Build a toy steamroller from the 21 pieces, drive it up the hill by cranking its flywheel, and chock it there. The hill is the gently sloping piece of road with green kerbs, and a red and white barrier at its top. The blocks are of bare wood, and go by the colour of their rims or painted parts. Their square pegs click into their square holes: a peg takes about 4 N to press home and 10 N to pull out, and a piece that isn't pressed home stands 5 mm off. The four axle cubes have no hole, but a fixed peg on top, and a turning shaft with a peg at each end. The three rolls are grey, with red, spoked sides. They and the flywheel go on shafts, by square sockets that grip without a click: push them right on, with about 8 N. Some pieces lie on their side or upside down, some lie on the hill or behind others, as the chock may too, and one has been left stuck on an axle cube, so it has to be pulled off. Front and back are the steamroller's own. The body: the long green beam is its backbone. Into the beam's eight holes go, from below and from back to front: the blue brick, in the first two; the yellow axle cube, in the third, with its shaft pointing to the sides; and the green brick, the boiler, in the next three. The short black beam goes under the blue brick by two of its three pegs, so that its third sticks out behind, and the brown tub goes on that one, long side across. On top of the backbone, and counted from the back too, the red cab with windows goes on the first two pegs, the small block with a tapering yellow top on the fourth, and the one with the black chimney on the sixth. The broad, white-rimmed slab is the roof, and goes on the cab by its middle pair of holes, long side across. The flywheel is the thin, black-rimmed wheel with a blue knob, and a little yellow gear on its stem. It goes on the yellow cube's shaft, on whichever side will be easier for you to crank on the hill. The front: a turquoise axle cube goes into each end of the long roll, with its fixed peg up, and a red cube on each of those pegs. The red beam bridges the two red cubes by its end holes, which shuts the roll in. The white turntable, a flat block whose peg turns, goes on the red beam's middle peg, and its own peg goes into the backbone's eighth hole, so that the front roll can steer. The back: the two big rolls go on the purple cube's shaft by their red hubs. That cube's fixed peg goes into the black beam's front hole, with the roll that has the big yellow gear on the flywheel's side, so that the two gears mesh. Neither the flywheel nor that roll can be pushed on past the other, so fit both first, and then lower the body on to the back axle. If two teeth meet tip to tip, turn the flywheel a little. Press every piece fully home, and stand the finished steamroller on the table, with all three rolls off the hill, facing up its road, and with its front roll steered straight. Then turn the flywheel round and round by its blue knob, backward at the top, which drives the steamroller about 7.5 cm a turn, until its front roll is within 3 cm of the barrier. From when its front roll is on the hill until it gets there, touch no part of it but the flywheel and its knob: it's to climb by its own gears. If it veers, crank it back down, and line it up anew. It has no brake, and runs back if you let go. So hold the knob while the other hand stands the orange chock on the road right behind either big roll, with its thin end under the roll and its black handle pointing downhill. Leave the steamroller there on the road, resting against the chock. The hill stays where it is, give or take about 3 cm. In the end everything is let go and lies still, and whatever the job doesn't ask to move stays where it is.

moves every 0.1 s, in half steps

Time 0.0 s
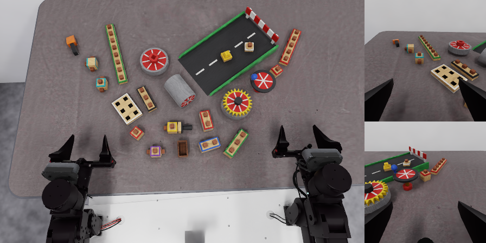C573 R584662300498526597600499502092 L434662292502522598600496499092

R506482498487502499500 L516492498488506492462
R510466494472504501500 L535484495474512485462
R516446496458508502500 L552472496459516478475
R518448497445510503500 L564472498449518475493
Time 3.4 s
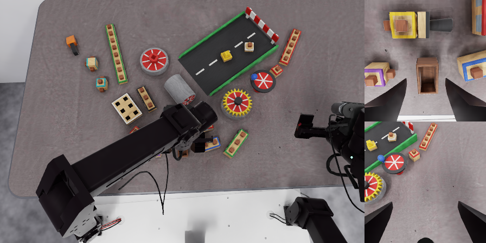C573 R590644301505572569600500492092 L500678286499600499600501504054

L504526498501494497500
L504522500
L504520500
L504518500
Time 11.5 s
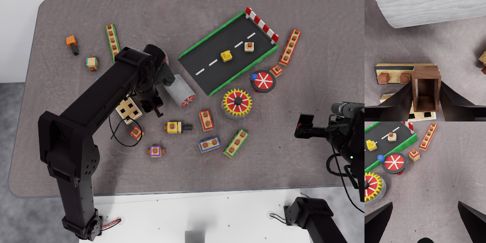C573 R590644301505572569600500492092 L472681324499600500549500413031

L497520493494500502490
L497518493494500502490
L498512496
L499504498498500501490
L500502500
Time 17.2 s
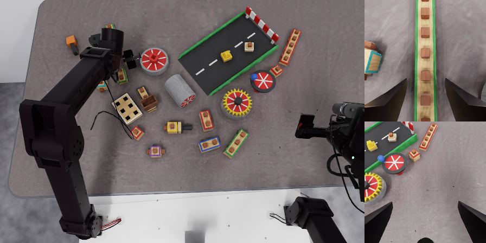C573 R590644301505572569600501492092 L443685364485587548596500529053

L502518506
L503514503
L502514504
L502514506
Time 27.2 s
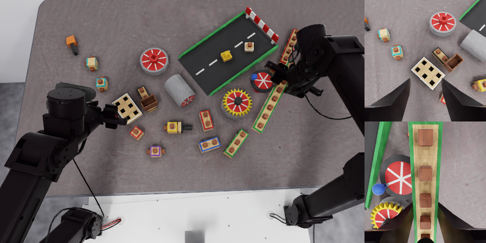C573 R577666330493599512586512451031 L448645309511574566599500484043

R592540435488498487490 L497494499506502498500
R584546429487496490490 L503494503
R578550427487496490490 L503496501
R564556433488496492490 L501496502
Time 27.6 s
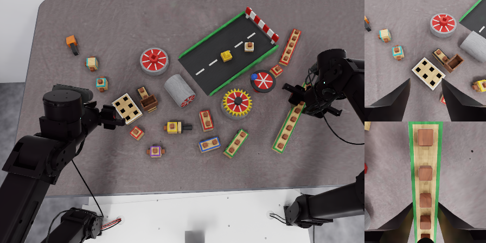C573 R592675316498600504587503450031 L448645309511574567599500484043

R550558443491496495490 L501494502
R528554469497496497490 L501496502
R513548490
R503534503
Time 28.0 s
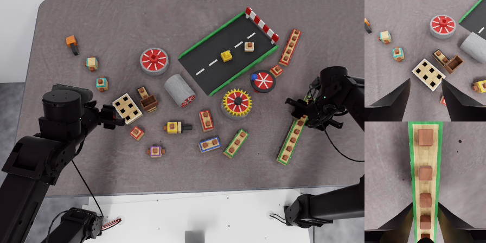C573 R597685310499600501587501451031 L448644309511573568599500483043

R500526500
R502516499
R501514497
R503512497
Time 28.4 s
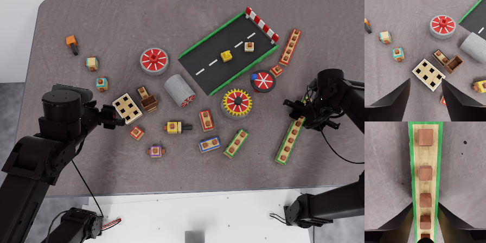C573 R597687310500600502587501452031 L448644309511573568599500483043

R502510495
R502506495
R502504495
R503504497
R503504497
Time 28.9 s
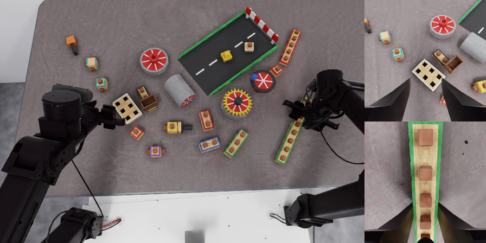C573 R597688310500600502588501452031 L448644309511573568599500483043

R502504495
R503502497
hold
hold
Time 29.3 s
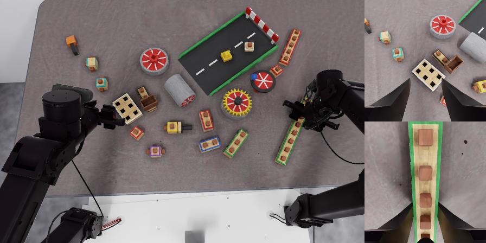C573 R597688310500600501588501452031 L448644309511573568599500483043

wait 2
R499500498498500501514
R499500498498500501514
R499500498500500500512
hold
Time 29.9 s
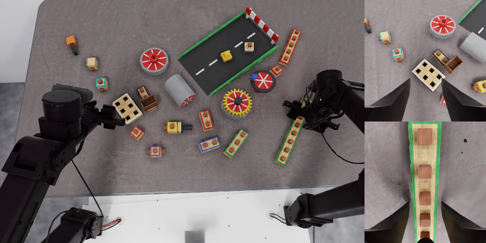C573 R597689310500600500588500452044 L448644309511573568599500483043

hold
hold
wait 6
R499468503
R499436503
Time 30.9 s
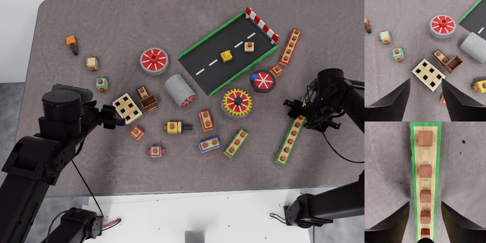C573 R597685311500600502588501452044 L448644309511573568599500483043

R472418516498492501510
R444420523496482500510
R414438526494474502505
R407456525494472500500
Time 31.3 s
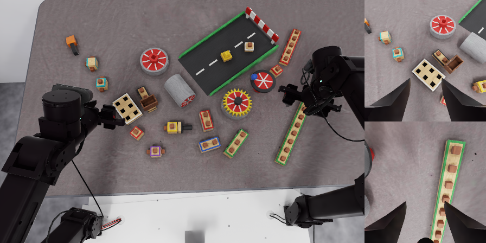C573 R586670317500600503594501465053 L448644309511573568599500483043

R398470520494472500500
R396474516496474500500
R393480509496474500500
R392486505496474500500
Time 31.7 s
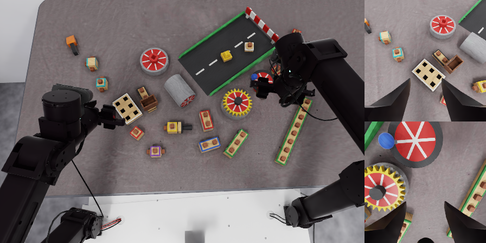C573 R565664321499600503599501484053 L448644309511573568599500483043

R393494496495472498500
R392500490497472497500
R393508481497474497500
R391512477497474499500
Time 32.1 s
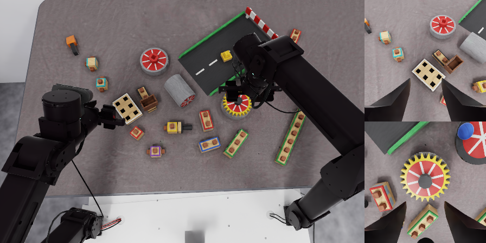C573 R543664319499600502600501504053 L448644309511573568599500483043

R395520469497476499500
R395524465497476499500
R411538467497480499500
R426550472499482498500
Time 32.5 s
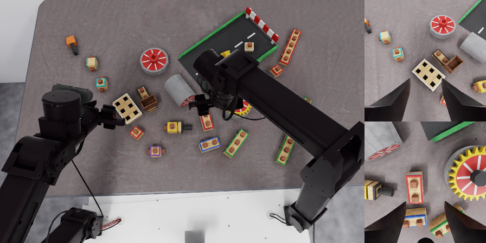C573 R525667313499600502598501520053 L448644309511573568599500483043

R464556485499492498500
R488556496
R502536506
R500518504
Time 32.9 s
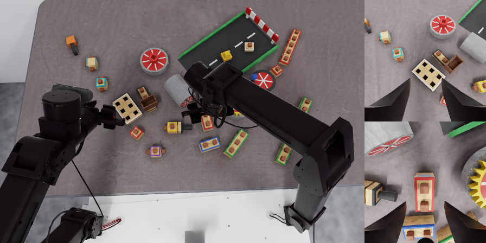C573 R520676311499600501597501524053 L448644309511573568599500483043

R502506504
R503506501
R503506501
R503506501
R503504501
hold
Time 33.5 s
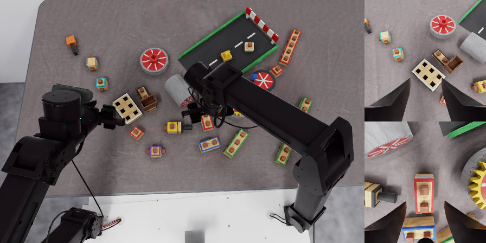C573 R520676311499600501597501523053 L448644309511573568599500483043

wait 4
R499518498
R496532495499498498500
R494534496
R494526500
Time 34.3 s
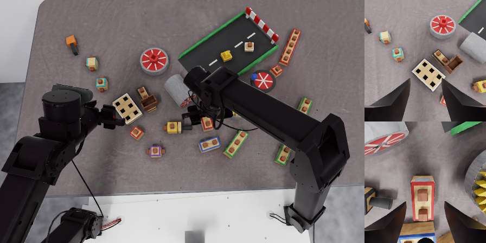C573 R521682311501600500597499523053 L448644309511573568599500483043

R496520502
R498520501
R497518499
R496516502
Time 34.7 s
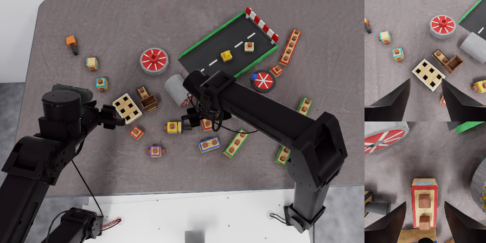C573 R520685311500600501597500524053 L448644309511573568599500483043

R496510502
R498510501
R497512499
R497510499
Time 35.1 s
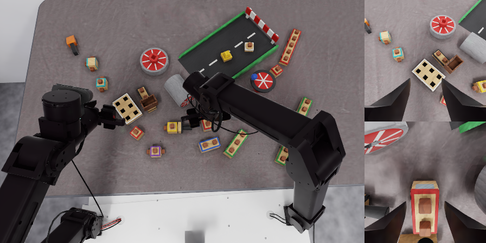C573 R520687311500600501597500524053 L448644309511573568599500483043

R498506501
hold
R497500499500500500460
R499500498500500500460
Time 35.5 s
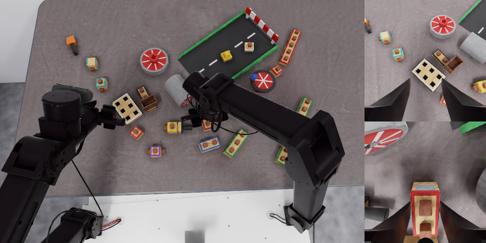C573 R520688311500600501597500523036 L448644309511573568599500483043

R499500498500498500461
R499500498499498498470
R499500498500498500470
R500500500500500500470
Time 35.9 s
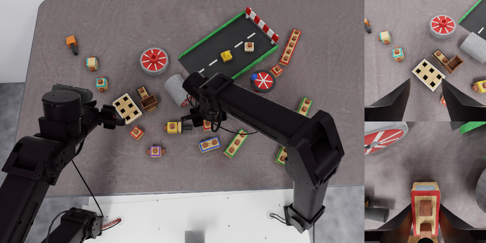C573 R520688311500600501597499523031 L448644309511573568599500483043

hold
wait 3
R500470500 L500500500500500500540
R499438503 L500500500500500500540
R522412502500506500490 L500500500500500500534
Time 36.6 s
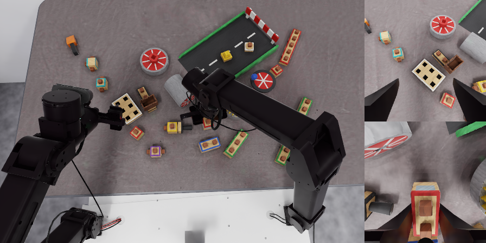C573 R520684311501600501597499524031 L448644309511573568599500483076

R552402500500512500490 L500500500500500500516
R585416496499522498490 L500500500500500500506
R598432492499526498490
R604448484498528501490
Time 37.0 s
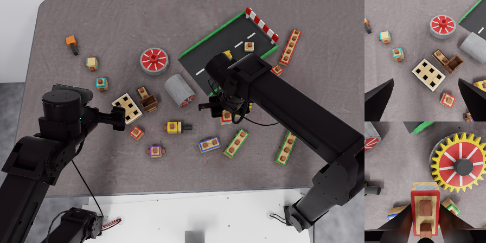C573 R535667311501600501599499510031 L448644309511573568599500483091

R602456480500530500490
R601464472501532502490
R599472466501532502490
R597482456499532503490
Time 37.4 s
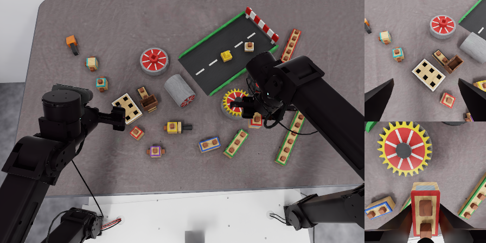C573 R555661305501600501600499490031 L448644309511573568599500483091

R593492452501532502490
R585504444502534504490
R579514440502534504490
R570528437503534503490
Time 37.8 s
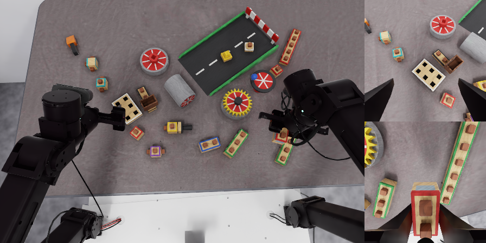C573 R573664293501600499595499469031 L448644309511573568599500483091

R563536438503534503490
R549546446503530503490
R537554457505524502490
R516552481505514502490
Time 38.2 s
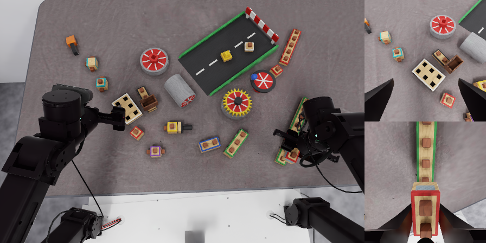C573 R582674282501600498588498453031 L448644309511573568599500483091

R504546498505506502490
R497524510508502503490
R497506508505502502490
R497496508
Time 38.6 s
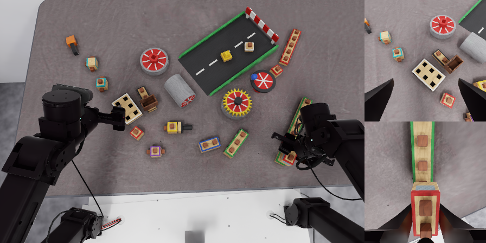C573 R583679282501600500588499452031 L448644309511573568599500483091

R498496505
R498496505
R498496505
R499496503
hold
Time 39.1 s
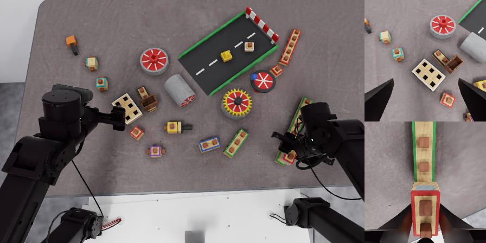C573 R582678282500600501587500452031 L448644309511573568599500483091

hold
hold
hold
R501506502
R499512503
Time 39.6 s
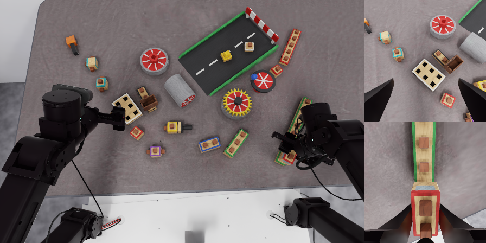C573 R582679282500600501587500451031 L448644309511573568599500483091

R500512504
R499510503
R501508502
R500506500
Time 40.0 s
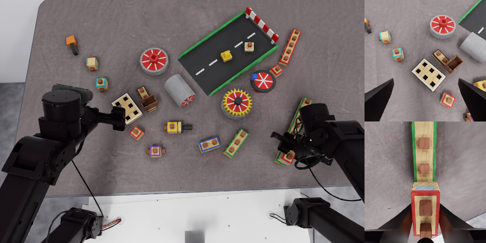C573 R582680283500600501587500451031 L448644309511573568599500483091

R500506500
R500508500
R500508500
R501506502
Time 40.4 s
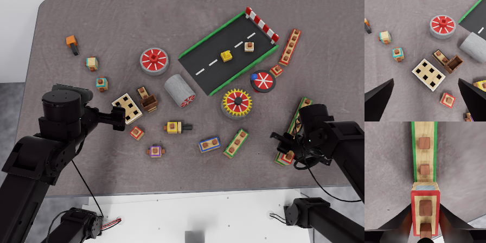C573 R582681283500600501587501451031 L448644309511573568599500483091

R500502500
hold
hold
R501506497
R500512494496498502490
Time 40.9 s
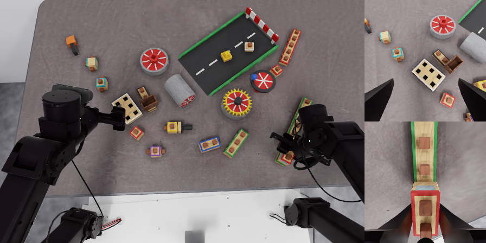C573 R582682283500600501587500451031 L448644309511573568599500483091

R501516491
R500518489496500500490
R500516494
R501514491496498500490
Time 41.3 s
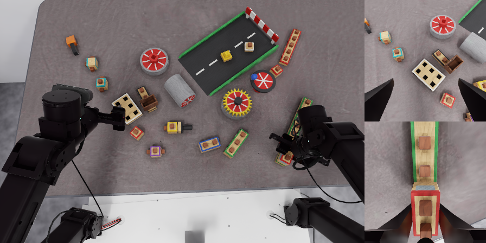C573 R582684283500600501587500451031 L448644309511573568599500483091

R501512487494500500490
R500510489494500500490
R500510489494500500490
R500506496497500499490
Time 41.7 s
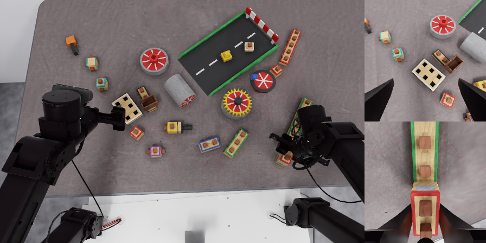C573 R582684282500600500587500451031 L448644309511573568599500483091

R500500500500500500490
R499498503502500499490
R499498503
hold
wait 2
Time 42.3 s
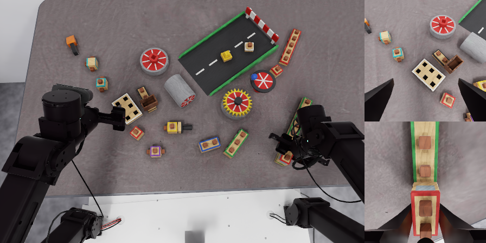C573 R582684283500600500587500451031 L448644309511573568599500483091

hold
R503500501502500499514
R503500501502500499514
R503500501500500500512
hold
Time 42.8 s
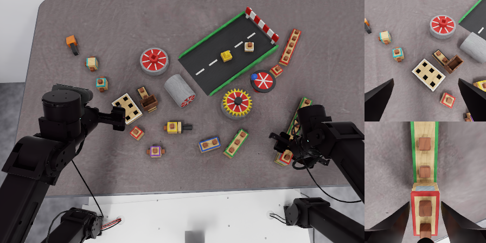C573 R582683283500600501587501451044 L448644309511573568599500483091

hold
hold
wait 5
R500470500 L513508501495514504463
R499438503 L529516503490526508463
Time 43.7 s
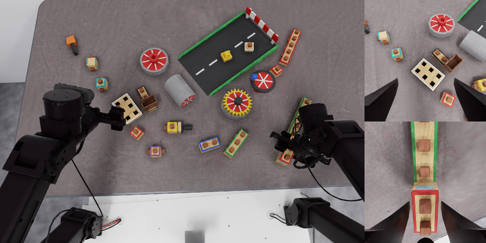C573 R582680284500600501587501451044 L449645310513574566598501479069

R518422518517498500500 L546526503488544513475
R535424529530498499500 L555530502487552516493
R551432535539498495500 L558532500487558516500
R557440539544496491500 L559532497488560513500
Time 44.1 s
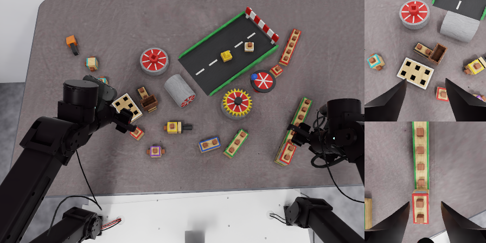C573 R590666288502598520587508451044 L459652310525582552586506449054

R563442537545496484500 L562530492489560511500
R563438539546496479500 L561530490490560508500
R567436531542496476500 L560532489490560508500
R571434525541498473500 L561532486491562506500
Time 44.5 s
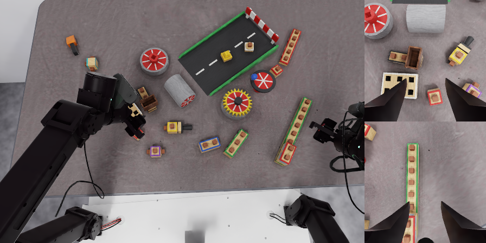C573 R603656293515588544588509453044 L469658309536587535561506421054

R563434518537498470500 L562534483493562503500
R555436512533496469500 L562534481493562499500
R541448509524496475500 L560536478492560497500
R531458507520498481500 L561538475494560496500
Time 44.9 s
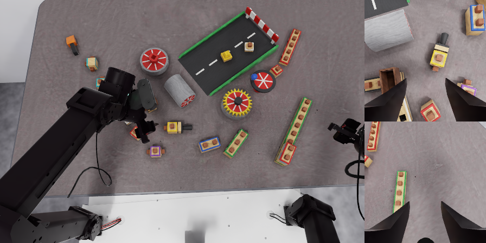C573 R613646293530576557588501453044 L480665307545588515528502404054

R516474508513498488500 L556546477495552493500
R504484509509496494500 L548554480495542493500
R499490509506496498500 L534552488498524494500
R497490510506498500500 L524548490498512496500
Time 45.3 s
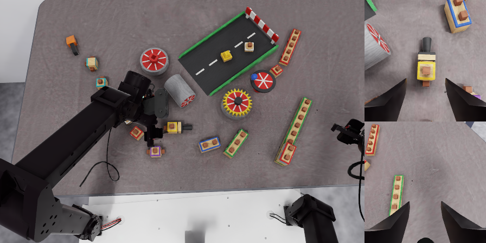C573 R615645293532574559588499453044 L487675304549587503507500400054

R499490509506498500500 L513526495
R499490509506498500500 L507510497
R499492507 L505500496
R500494504 L504500494
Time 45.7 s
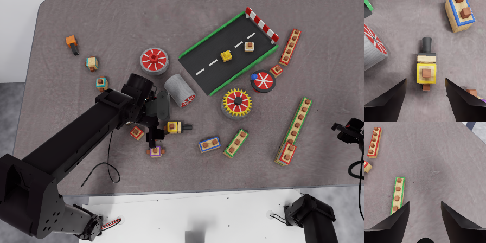C573 R614644294532573561589500454044 L488677305549587504506501400054

R499498503 L504502494
L504502494
L502502495
hold
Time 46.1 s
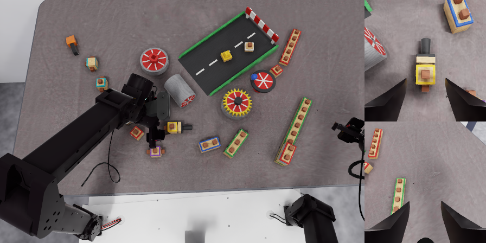C573 R614644294532572561589500454044 L489677304550586503505500400054

hold
hold
hold
L507516501
L512528504500504500500
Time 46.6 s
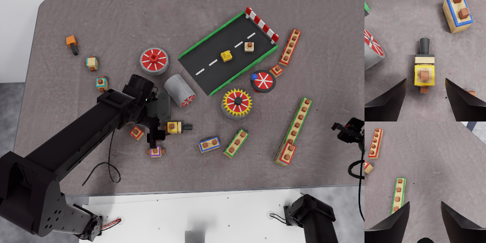C573 R614644294532572561589500454044 L489679304550587501504499400054

L512528504
L510522504
L510518503
L508516503
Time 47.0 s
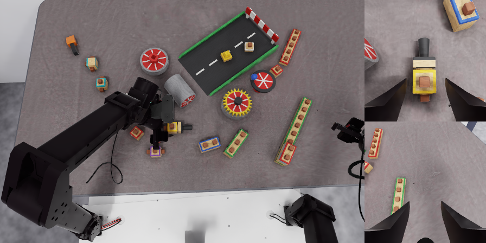C573 R614644294532572561589500454044 L491684304550587501503499400054

L506514504
L505516502
L503512503
L503510503
